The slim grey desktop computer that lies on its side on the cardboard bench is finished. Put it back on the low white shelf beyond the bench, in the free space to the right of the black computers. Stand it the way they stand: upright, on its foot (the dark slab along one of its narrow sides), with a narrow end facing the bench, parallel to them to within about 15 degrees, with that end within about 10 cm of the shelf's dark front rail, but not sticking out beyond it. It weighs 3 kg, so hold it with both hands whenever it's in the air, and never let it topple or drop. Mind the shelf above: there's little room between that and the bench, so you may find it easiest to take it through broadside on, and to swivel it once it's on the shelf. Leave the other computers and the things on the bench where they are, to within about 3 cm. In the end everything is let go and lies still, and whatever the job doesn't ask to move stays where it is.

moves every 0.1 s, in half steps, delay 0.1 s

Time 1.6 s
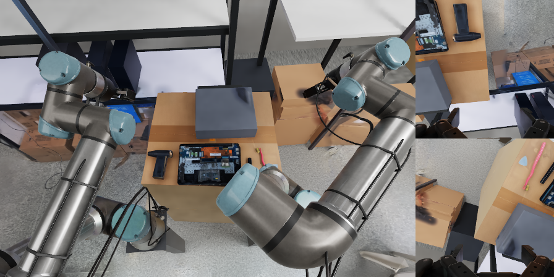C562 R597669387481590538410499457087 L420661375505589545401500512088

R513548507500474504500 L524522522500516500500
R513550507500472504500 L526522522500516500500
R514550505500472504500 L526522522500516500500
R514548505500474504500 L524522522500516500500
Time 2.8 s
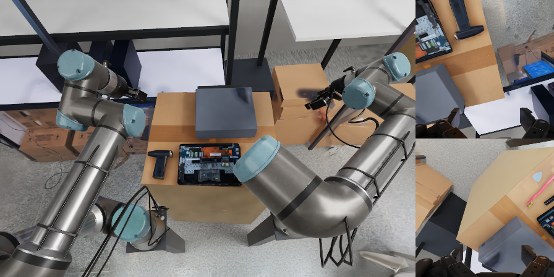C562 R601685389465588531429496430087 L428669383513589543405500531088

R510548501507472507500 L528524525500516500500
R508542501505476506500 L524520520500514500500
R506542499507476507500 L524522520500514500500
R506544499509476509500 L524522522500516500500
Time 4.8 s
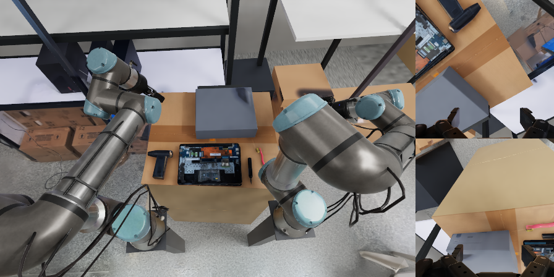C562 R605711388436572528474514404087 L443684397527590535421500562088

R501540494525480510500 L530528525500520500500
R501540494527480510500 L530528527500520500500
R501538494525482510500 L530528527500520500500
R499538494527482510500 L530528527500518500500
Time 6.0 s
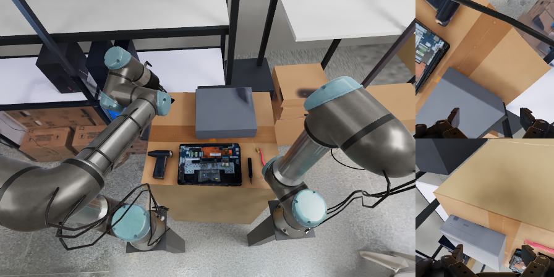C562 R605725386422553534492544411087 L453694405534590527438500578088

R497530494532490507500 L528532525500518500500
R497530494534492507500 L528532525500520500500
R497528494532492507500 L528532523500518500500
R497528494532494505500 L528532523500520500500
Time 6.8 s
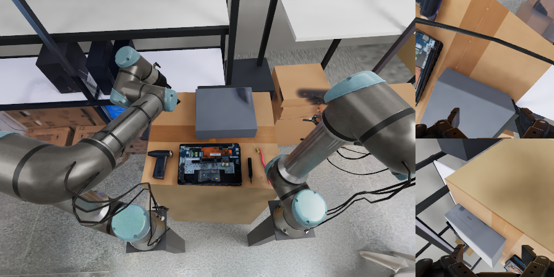C562 R604731384418540541495566425087 L460702410537590521451500587087

R496522496534498503500 L526534522500518500500
R494522495534498503500 L526536522500520500500
R494522495532500503500 L526534520500518500500
R494520495534500501500 L526536520500520500500
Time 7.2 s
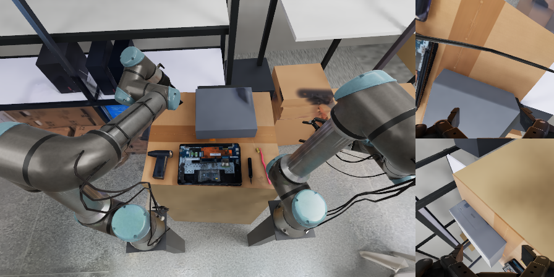C562 R604734384417533545495576435087 L463706413539590518458500591087

R496520496534502501500 L527536518500520500500
R496520496534502499500 L527538518500520500500
R496518498534504499500 L525536518500518500500
R496518498534504499500 L525538518500518500500
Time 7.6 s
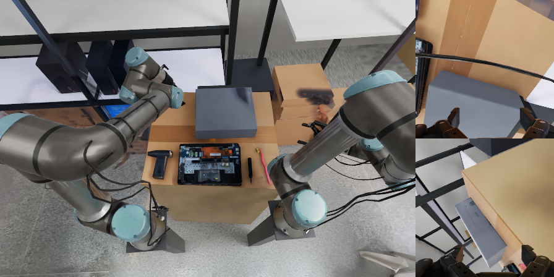C562 R603736383417526549495585447087 L465711415540590515465500594087

R496518498534506499500 L523538518500518500500
R496516498534506499500 L523540518500520500500
R496516498532506499500 L523538518500520500500
R496514498532506497500 L521540516500520500500
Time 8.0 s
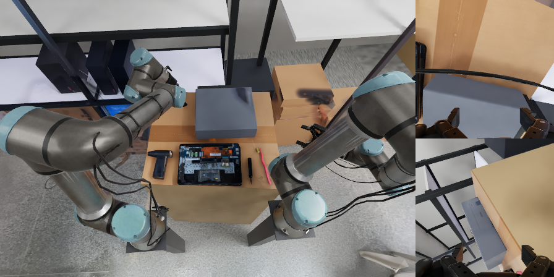C562 R603739383418519554495591460087 L468715417541591512472500596087

R496514498530508497500 L521538514500518500500
R496512498528508496500 L519538514500518500500
R496512498526508496500 L517536512500516500500
R496510498524508496500 L517532512500514500500
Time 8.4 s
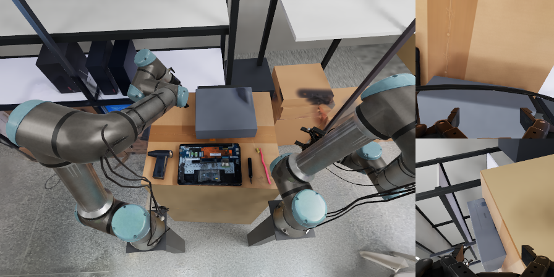C562 R603740383420513558495596472087 L470720419542591508480500598087

R496510498522508496500 L515530509500512500500
R498508500520508498500 L513526509500512500500
R498508500518506498500 L511524507500510500500
R498506500516506497500 L509522507500510500500
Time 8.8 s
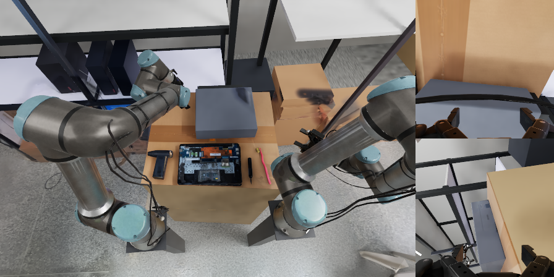C562 R602741382422509562496598481087 L472724420542591506485500599087

R498506500514506497500 L510522505500510500500
R498504500512506497500 L508520505500508500500
R498504500512506497500 L508518505500508500500
R498504500510504499500 L508516505500508500500
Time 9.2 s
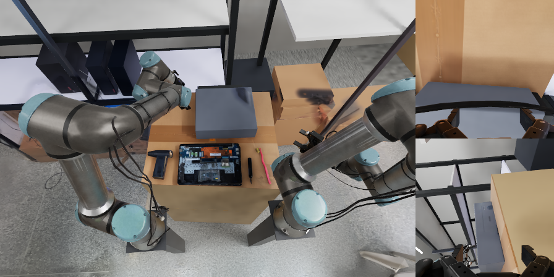C562 R602742382424506564497599488087 L473726420542591504489500599087

R500504500510504499500 L508514505500506500500
R500504500508504499500 L506512503
R500502500508502499500 L506510503
R500502500506502499500 L504510502500504500500
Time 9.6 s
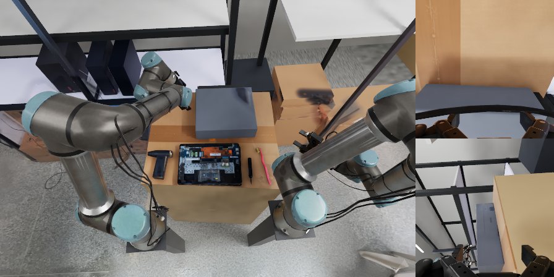C562 R602742382425504566498600492087 L473728421542591503492500600087

R498502500506502499500 L504508502
R500502500506502501500 L504508502
R500502500506504501500 L504508502500504500500
L504508502
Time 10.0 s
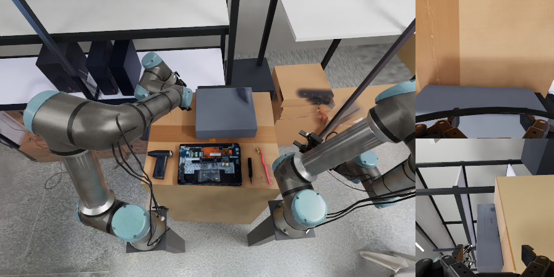C562 R602743382425503566499600495087 L474729421542591503493500600087

R500502500504504498500 L504508502500504500500
L504508502
R498502500504502498500 L504508502500504500500
L504510500
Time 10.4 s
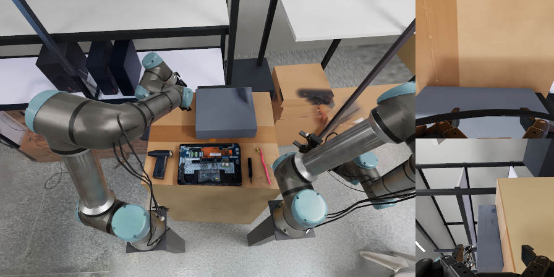C562 R602743382426501568499600497087 L474730421542591502494500600087

R498502500504502498500 L504510500500504500500
R500502500504502498500 L504510500
L504508502
L504504502
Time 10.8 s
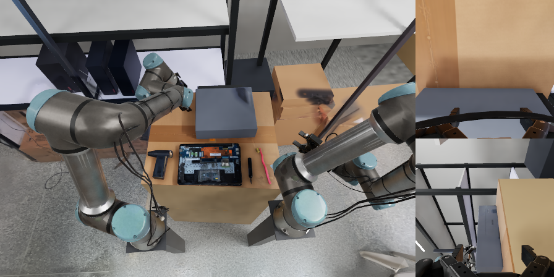C562 R602743382427501568500600499087 L474731421542591502496500600087

L504502502
hold
hold
hold
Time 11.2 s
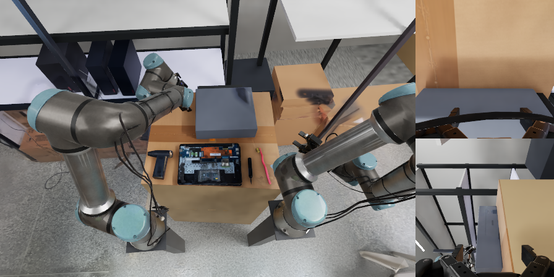C562 R602743382427500569500600500087 L474731421542591501496500600087

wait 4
L500512500500502500500
L500526500
L502538500
L504548500
L502542498
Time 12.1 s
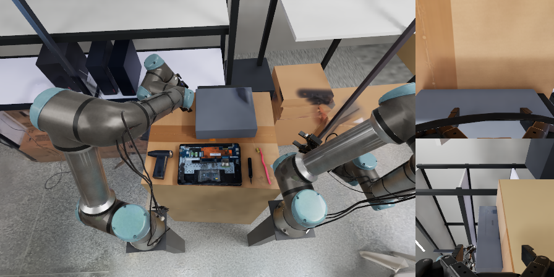C562 R602743382427500569500600499087 L475734422542591501497500600087

L504544498
L504546498
L504550498
L504554498
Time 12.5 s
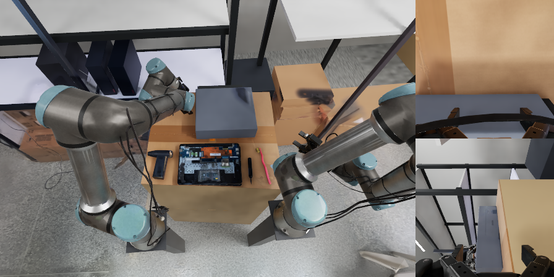C562 R602743382427500569500600499087 L475739422542591501497500600087

L504546498
L506546497
L508544497
L512536497
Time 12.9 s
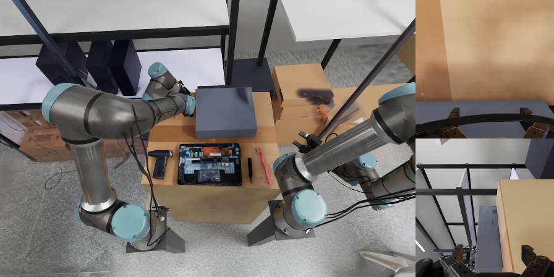C562 R602743382427500569500600500087 L476744422542591501497500600087

L514526497
L518516498
L520508498
L522504498
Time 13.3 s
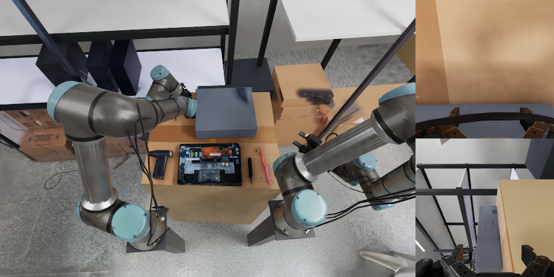C562 R602743382427500569500600500087 L478748422542591501497500600087

L524504498
L532502497
L537502495
L543500496
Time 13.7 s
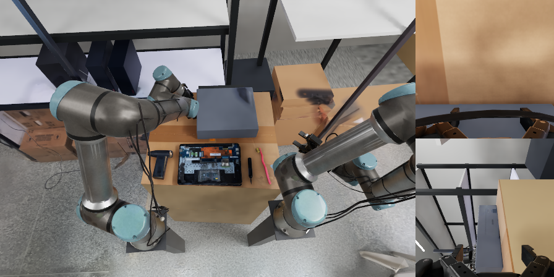C562 R602743382427500569500600500087 L480748422542591501497500600088

L547500496
L541500495
L553498495
L557498493
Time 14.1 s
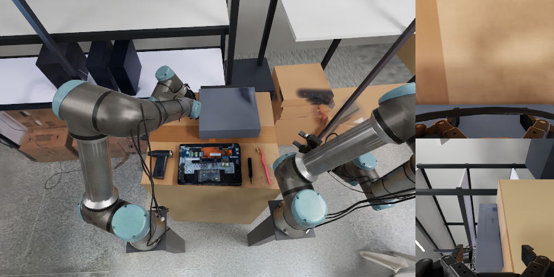C562 R602743382427500569500600500087 L483748421542591501497500600088

L543498496
L541498495
L547498496
L547498494
